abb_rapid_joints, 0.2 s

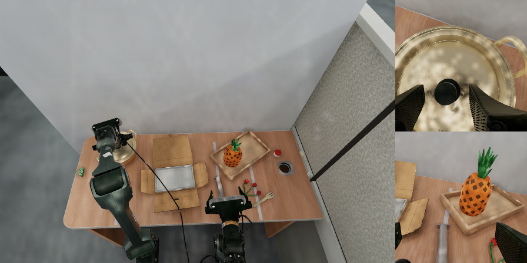R joints -2 5 1 -3 21 -8, 178 -156 134, 93 0 -36, 6 -98 16, 100. L joints 20 111 -81 0 43 0, 425 318 100, 36 14 -92, 36 -93 0, 49. Camera -122 -37 1001, 56 -2 -83, -3 -100 0
T_ROB_R: MoveAbsJ [-1.8,4.6,0.7,-2.7,21.4,-8.3], vmax, fine, tool0;
T_ROB_R: g_MoveTo 99.8;
T_ROB_L: MoveAbsJ [19.5,110.6,-81.0,-0.4,43.0,-0.4], vmax, fine, tool0;
T_ROB_L: g_MoveTo 49.0;

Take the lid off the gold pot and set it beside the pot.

T_ROB_L: MoveAbsJ [19.3,111.2,-80.2,0.3,41.1,-1.4], vmax, fine, tool0;
T_ROB_L: g_MoveTo 50.4;
